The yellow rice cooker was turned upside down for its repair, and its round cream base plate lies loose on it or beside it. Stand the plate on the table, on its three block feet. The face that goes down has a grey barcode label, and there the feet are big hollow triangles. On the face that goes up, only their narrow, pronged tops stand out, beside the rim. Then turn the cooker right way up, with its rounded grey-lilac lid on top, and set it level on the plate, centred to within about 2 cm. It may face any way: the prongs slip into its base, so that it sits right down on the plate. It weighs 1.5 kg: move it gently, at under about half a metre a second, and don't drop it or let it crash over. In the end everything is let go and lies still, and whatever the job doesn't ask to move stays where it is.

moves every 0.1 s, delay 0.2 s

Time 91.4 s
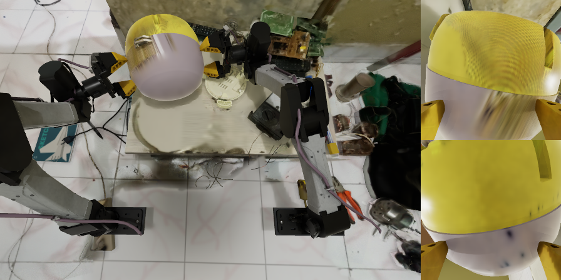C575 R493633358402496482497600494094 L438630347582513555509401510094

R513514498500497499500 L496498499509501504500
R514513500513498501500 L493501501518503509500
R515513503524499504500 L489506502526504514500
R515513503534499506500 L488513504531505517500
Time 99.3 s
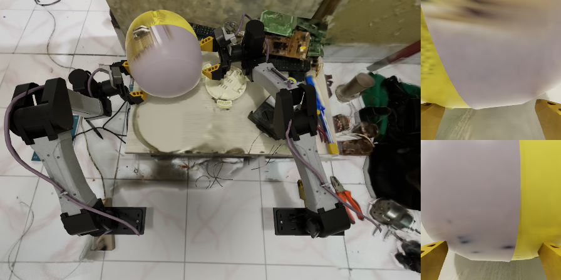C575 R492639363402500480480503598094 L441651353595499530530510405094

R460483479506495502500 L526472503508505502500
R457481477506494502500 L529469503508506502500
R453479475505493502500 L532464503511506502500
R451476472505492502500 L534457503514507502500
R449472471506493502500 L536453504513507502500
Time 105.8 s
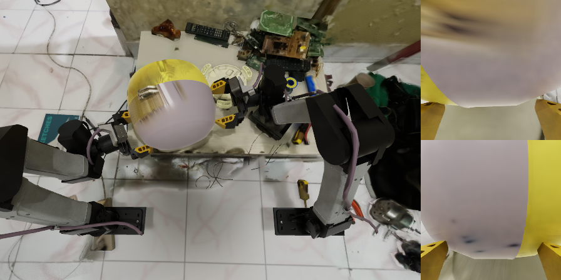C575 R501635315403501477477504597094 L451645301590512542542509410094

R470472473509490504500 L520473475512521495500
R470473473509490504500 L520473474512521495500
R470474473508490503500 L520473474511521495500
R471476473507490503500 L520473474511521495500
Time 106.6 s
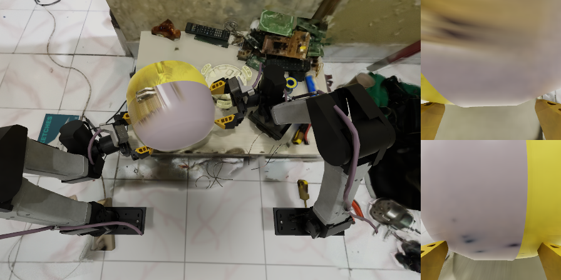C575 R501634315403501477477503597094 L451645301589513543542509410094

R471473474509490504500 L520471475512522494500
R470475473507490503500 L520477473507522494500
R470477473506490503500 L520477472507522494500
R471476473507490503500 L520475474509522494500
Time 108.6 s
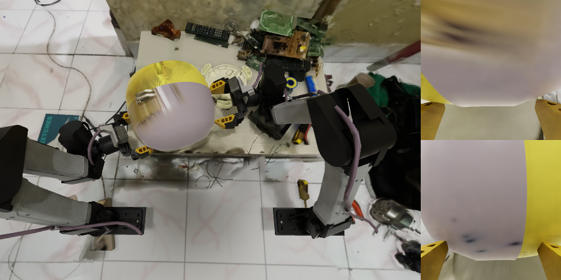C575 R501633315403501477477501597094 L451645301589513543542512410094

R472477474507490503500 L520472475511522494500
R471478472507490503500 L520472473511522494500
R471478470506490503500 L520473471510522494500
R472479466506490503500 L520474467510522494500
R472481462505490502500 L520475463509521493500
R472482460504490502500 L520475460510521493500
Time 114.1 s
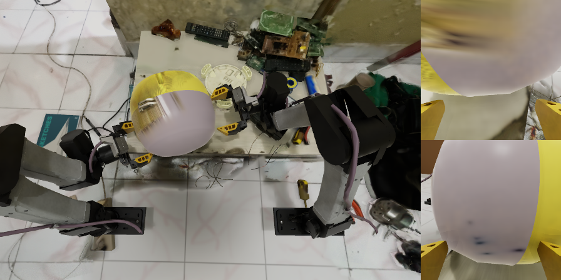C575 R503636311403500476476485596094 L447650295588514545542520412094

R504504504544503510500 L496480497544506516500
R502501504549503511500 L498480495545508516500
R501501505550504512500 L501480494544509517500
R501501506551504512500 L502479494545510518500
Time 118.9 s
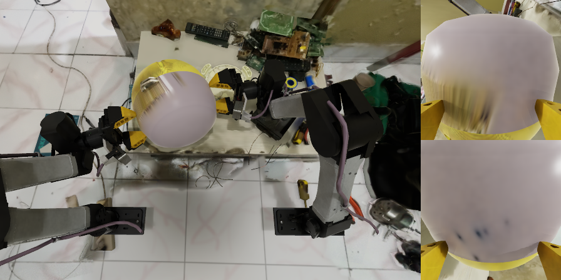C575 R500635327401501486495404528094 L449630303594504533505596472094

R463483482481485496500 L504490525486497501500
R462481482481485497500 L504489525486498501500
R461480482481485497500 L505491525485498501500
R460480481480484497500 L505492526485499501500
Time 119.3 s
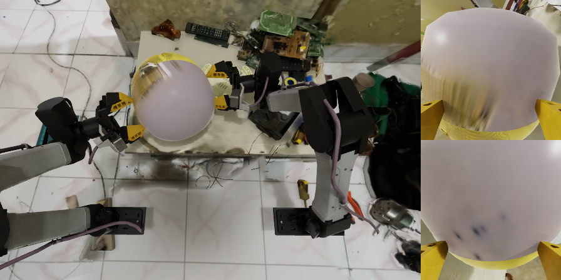C575 R499635332401502485492412548094 L448628310593509535509588454094

R460479479482484497500 L506494524487500501500
R459479478483485497500 L508496521488501500500
R460480474489485498500 L509498515492502501500
R460480472492485499500 L511499511494503501500
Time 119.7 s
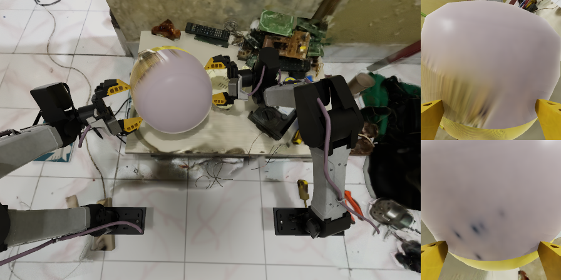C575 R498635337401500484490422562094 L446626317592514536512578438094

R460480469496486499500 L512500506498503501500
R461481467498486500500 L512500503500503502500
R461480466501486501500 L513501501501503502500
R462481464501486501500 L513501501501504502500
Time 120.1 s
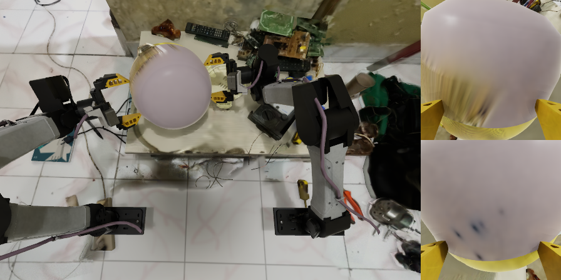C575 R497635339401500483488428568094 L445626320592515536514574434094

R462481465501486501500 L513501500501504502500
R461481465501486501500 L513501500502504502500
R462481465501486501500 L513501500502504502500
R462481465501486500500 L513501500502504502500
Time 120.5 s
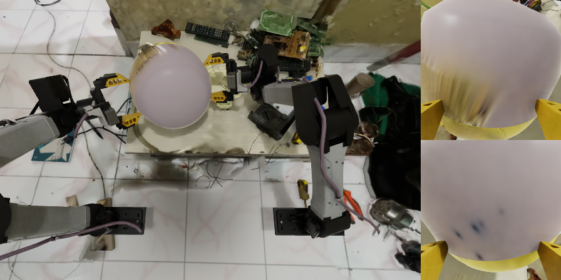C575 R497635339401500483489428568094 L445626320592516536513573433094

R461481465501486500500 L513501500502504502500
R461480464503486501500 L514501500502504501500
R462479463504486502500 L514501499501504501500
R462480463503486501500 L514501498501504501500
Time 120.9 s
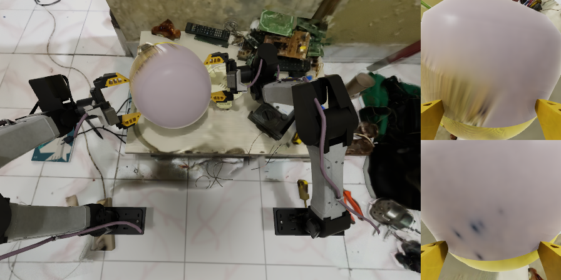C575 R497635339401500483488429569094 L445626320592516536513574434094

R462481463502486501500 L514501498501504501500
R462481463502486501500 L514501497501505501500
R462481463502486501500 L514501497501505501500
R461481464499486500500 L514500499500505501500
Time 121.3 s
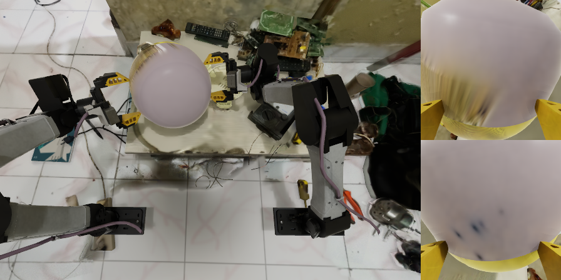C575 R497634340401500483488428569094 L445626320592516537514574434094

R460481465497486500500 L513500501499504501500
R458481468492486499500 L512501507495505500500
R455482472487485497500 L510501512492505499500
R452483475483485496500 L509502517488505498500
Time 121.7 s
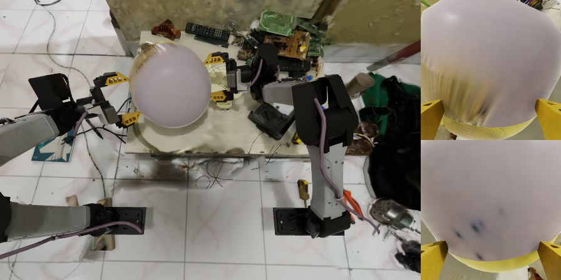C575 R497634340401500484489430571094 L445625321592517536514572432094

R449484476482484496500 L509504518487505498500
R447486476481484496500 L509506519486505497500
R445488475480484496500 L509508519486506497500
R443491474480484495500 L509510519486506497500
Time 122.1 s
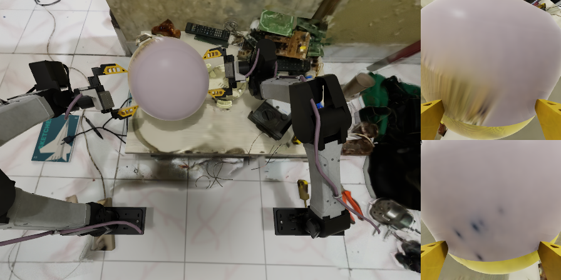C575 R495634345402499482486445582094 L442625329592520533517557420094

R441493473480484495500 L510511519487507496500
R441496472481484495500 L512513518488507496500
R440499471481484495500 L514513517488507496500
R440502469481484495500 L517513515489508496500
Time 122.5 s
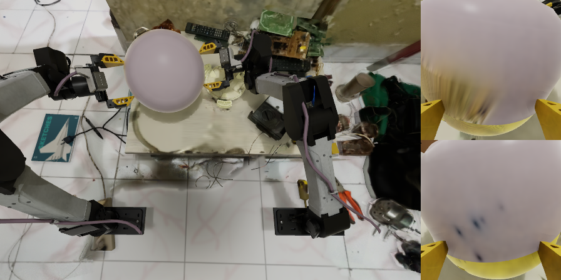C575 R492634350402498481483463591094 L438628337593522530520538410094

R440504468481484494500 L519513513489508496500
R441504466483484494500 L521512511491508496500
R442501464487484496500 L524509509492508496500
R444492465493484498500 L527500508495509495500
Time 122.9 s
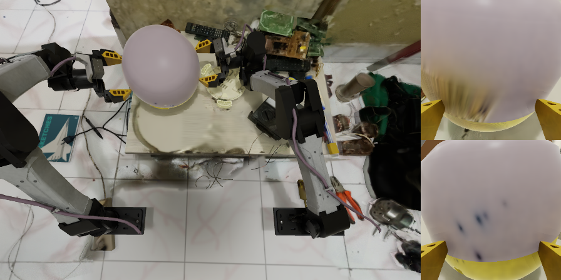C575 R489638355402498480481488597094 L434634343593527526522518404094

R445485467495485499500 L530490510498509493500
R446484467495486499500 L532486510501508492500
R446486466494487499500 L532488509501507491500
R447487464495487499500 L533488507500507491500
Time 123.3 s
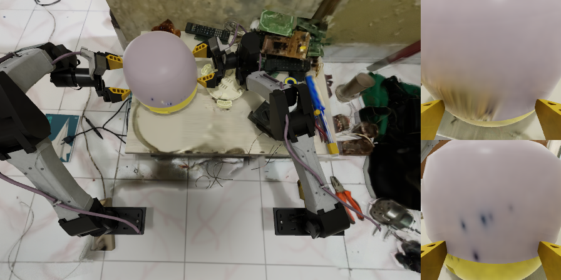C575 R487641357403497477478497597094 L432639346593532521520505402094

R447488462495487498500 L534489506500507491500
R447489461496487499500 L534488505501506491500
R448489460499487500500 L534488504502506491500
R450492461498488500500 L533489503502505491500
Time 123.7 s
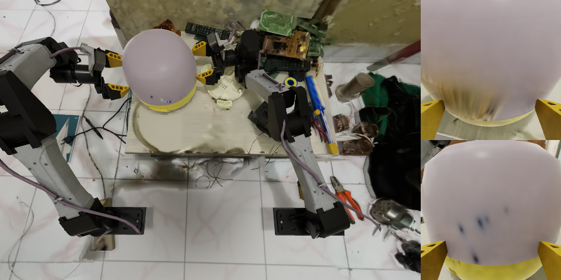C575 R486640359403497477477503597094 L431639348593532519519501402094

R453494462498488499500 L533490503502505491500
R456494469497492500500 L531491503501504491500
R459494476497495500500 L528493503500503491500
R466495480496496500500 L525494503500503492500
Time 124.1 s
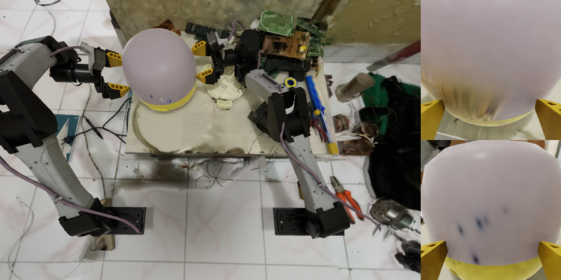C575 R486640359403497477477503597094 L431639348593532518519501402094

R473494485497497500500 L521496503500502493500
R480494489497499500500 L517497503501501495500
R488494494497500500500 L514499502500501496500
R493494496497500500500 L511500500500501496500
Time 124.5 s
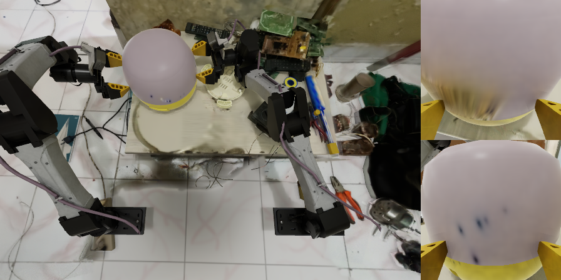C575 R487640359403497478478504597094 L431639348593532519520500402094

R499493499498501500500 L508501498499501497500
R503493500 L506501498499500498500
R506493501 L503502497
R510490502 L500501496498499498500
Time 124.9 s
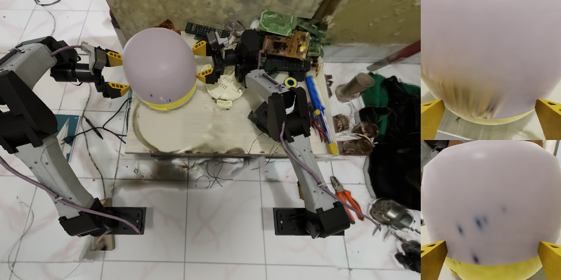C575 R487641360402497479478506597094 L431639349592533520521500402094

R511491501 L496500495499498498500
R510492501 L497500495499498498500
R508494501 L497498496
R505495500 L497495497
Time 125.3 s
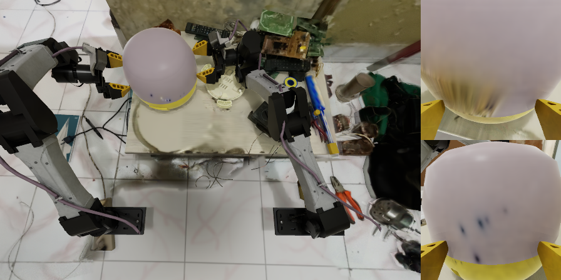C575 R488639360402496479479505598094 L431641348592533520521498402094

R503495498 L497494498
R503495498 L498494498
R503495499 L498494498
R503495499 L498493498
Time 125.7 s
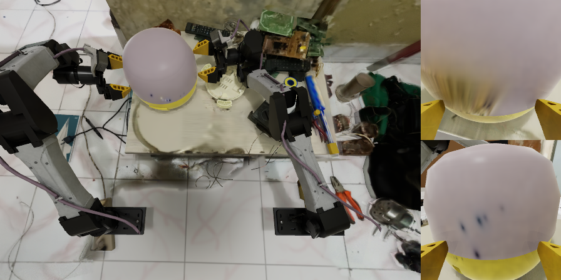C575 R489639360402496479479506598094 L431642348592533519521497402094

R502495500 L498492499
R502495500 L498492500
R501494500 L497493500
R500494500 L497494501
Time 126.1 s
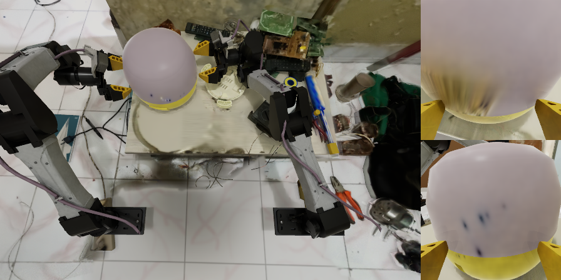C575 R489640360402497478478507597094 L431641348593532520522496402094

R500492500 L498497500
R500491500
R500492500
R500494501
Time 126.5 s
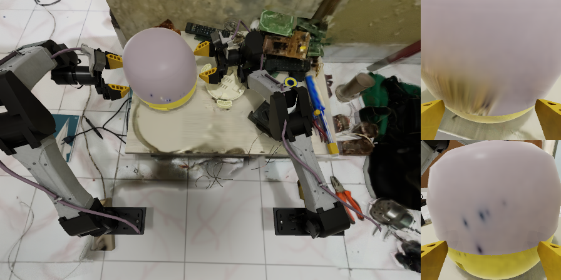C575 R489640360402497478478507597094 L431640348593531521522498403094

R500498501
hold
hold
R499501500500501499500 L500500500
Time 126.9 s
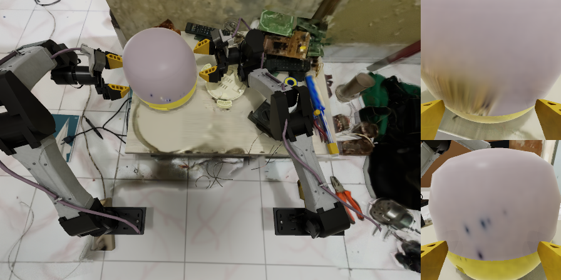C575 R489638360402497478478506597094 L431640348593531521522499403094

R500501499 L500501500
R500500496504504497500 L498503501500501501500
R499501494505507495500 L497504501499502502500
R499502491514512493500 L496509503500503503500
R498503490520514492500 L495516505501503504500
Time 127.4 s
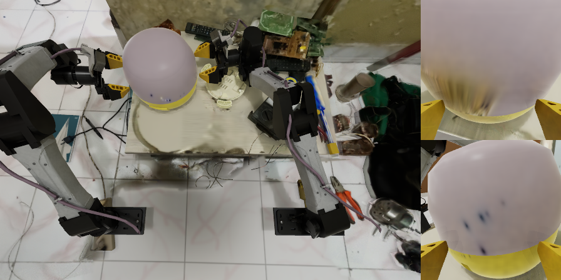C575 R490641358402501480481521596094 L431639347593531520522498402094

R497511488518517488500 L496528504499503504500
R497520487513519485500 L496536503496503504500
R494526483508520482500 L497539502495503504500
R493528482504521480500 L498538503495503504500
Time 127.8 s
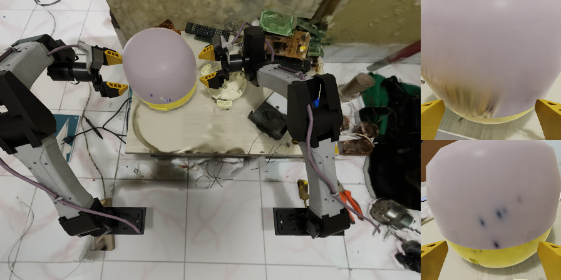C575 R492641354401513498499510600094 L430639349593533519519503402094

R492527483502521480500 L499538503495503504500
R493526485500521481500 L500538502496504504500
R493526488499520483500 L502538502495504504500
R494526490498519484500 L503537501496504503500
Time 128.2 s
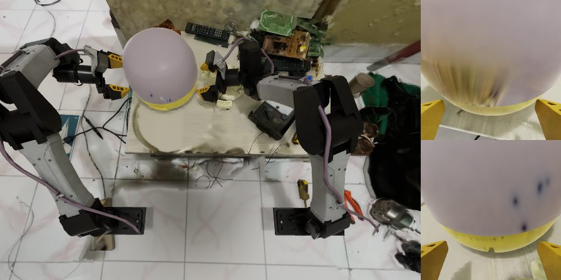C575 R490647346407532517520507598094 L429645350592536517517503402094

R497521494498514488500 L503532500496503503500
R497519496498511491500 L504531500496503503500
R497518497497509493500 L505530501496503503500
R496517495497507495500 L506530501495504503500
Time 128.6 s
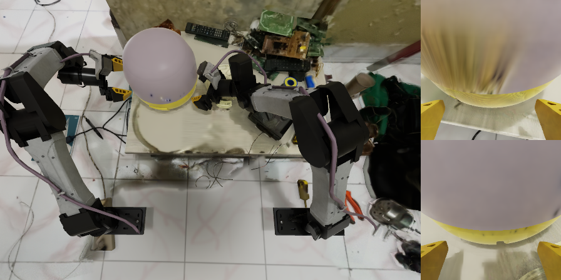C575 R488652343415544529534504594094 L429650350591538515516502401094

R494515494497504497500 L508530501496504503500
R494515495498502498500 L510529501496504503500
R495516495497501498500 L511526500496504502500
R493518495497500498500 L511526500496503502500
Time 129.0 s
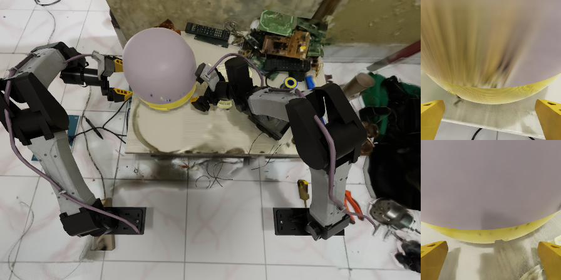C575 R488654344418546534540502592094 L429653351591539514514502401094

R491519495497500498500 L511526501496503502500
R491520495497500498500 L510525499495502502500
R491520496497499498500 L510524498494502502500
R493520497496499498500 L508524497493502501500
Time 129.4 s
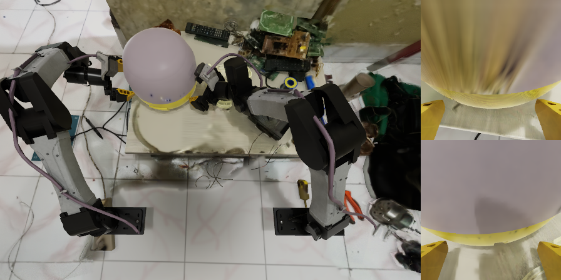C575 R487654344418546535540502592094 L431654352591540513512504401094

R494520497496499498500 L507523496493501501500
R494521496496499498500 L506523497494501501500
R495523495496499498500 L506522496493501501500
R495523495496499498500 L507522495493501501500
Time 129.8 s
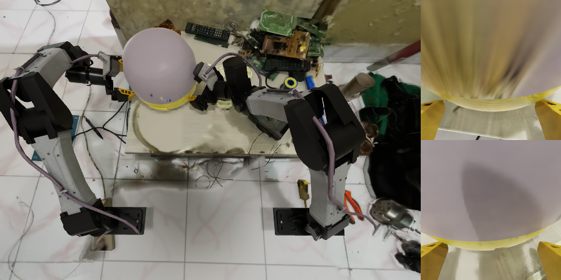C575 R486653344418545535540501592094 L431654352590541513512505401094

R496520495496500498500 L506520496494501501500
R497512497 L504514497495501500500
R497509498 L502511497496501501500
R498509498 L502510498498501502500
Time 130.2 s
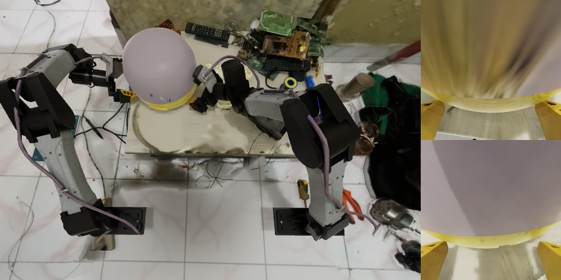C575 R486656344418547534539503592094 L432657352591540512512501401094

R498509498 L502507498498502502500
R498509498 L503501499
R498509498 L503500500
R498509498 L503498500
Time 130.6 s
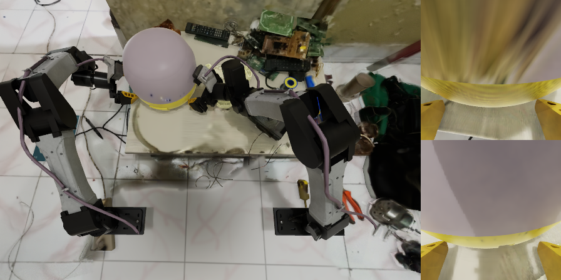C575 R486656344418547534540503592094 L432660351591541510512498401094

R497509497 L503496501
R497509497 L503497501
R492504496500498502500 L508495501503501498500
R488500494501497505500 L513492501503502494500
